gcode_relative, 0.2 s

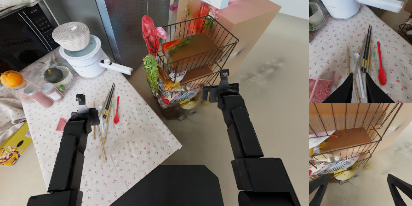R 606 -261 209, 83 -7 -56, 1 -99 14, 99. L 512 318 163, 76 12 -64, 11 -99 -6, 20. Base. Camera 218 27 733, 50 0 -86, 0 -100 0

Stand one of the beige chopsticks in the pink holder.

T2 G91 G1 X-16.1 Y8.0 Z-22.7 A-1.0 B1.7 C1.3 S21.5
